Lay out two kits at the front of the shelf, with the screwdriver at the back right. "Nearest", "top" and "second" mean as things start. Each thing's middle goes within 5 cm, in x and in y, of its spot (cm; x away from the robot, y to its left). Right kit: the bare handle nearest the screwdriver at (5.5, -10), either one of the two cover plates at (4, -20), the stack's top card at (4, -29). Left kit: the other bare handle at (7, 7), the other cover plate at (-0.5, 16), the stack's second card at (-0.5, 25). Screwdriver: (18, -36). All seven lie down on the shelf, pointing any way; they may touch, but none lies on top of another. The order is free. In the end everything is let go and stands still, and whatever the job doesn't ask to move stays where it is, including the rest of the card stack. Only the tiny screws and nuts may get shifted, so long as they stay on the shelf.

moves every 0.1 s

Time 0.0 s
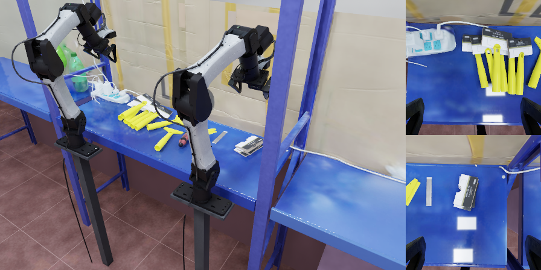C532 R541616502524588541586500450098 L390615591526588539586498448098

R490507504499499500495
R481514509498498501495
R467523514497497501491
R459525517498497501494
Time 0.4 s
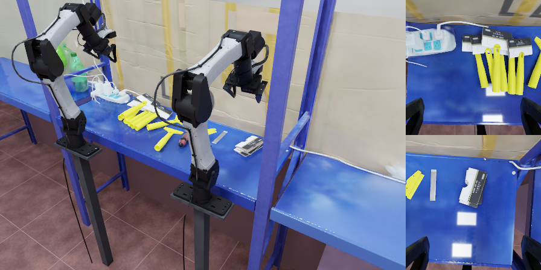C532 R533623506520590538589499455090 L390615591526588539586498448098

R452530521498498500491
R449533524498499500494
R447537527498500500491
R447538528498501501494
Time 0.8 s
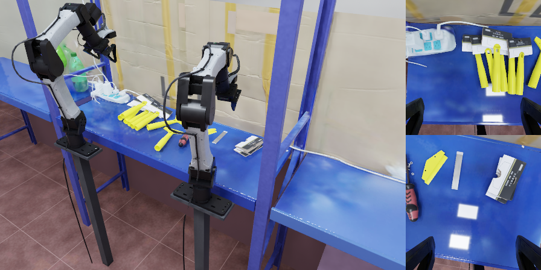C532 R513636513514593534594499465079 L390615591526588539586498448098

R447539530498502501491
R447541532497502501494
R446543532497501501491
R445543532497501501494
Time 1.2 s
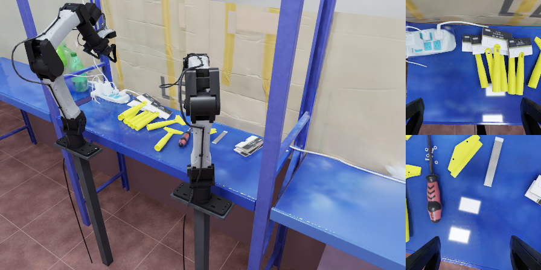C532 R493650522510595529596498472068 L390615591526588539586498448098

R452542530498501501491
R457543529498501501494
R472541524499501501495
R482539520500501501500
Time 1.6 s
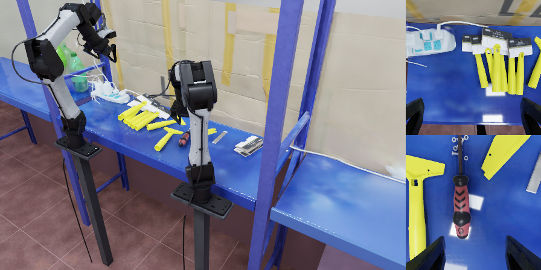C532 R479665530508597525597498474059 L390615591526588539586498448098

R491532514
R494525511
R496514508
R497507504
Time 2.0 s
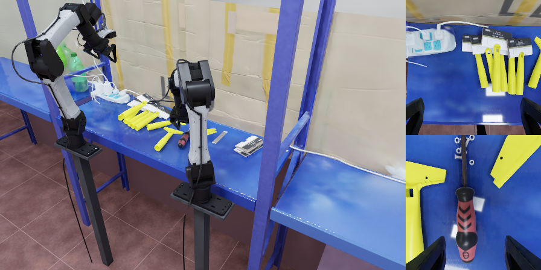C532 R478672534508596526596499473059 L390615591526588539586498448098

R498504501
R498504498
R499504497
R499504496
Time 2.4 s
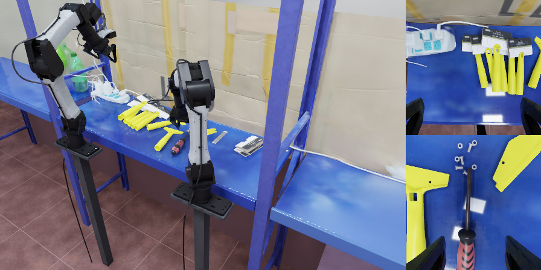C532 R478672535508596528596500473059 L390615591526588539586498448098

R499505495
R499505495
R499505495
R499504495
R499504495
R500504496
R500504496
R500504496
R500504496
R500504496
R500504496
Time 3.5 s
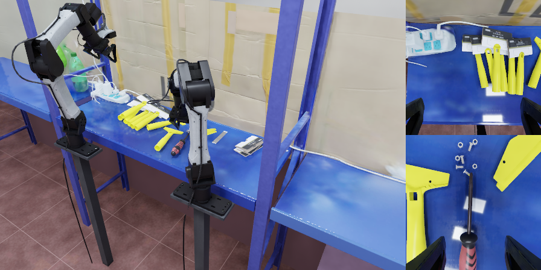C532 R478672535508596527596500473059 L390615591526588539586498448098

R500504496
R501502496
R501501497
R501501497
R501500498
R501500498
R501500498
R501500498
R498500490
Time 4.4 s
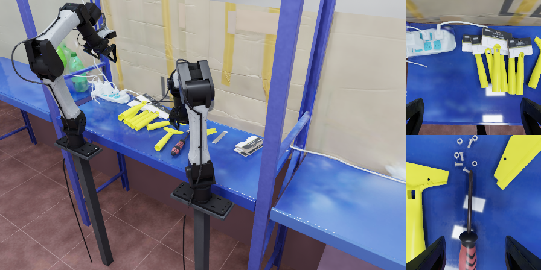C532 R477673534508596526596499473059 L390615591526588539586498448098

R495500482
R492499472499502500500
R491492469502503500500
R490493472504505500500
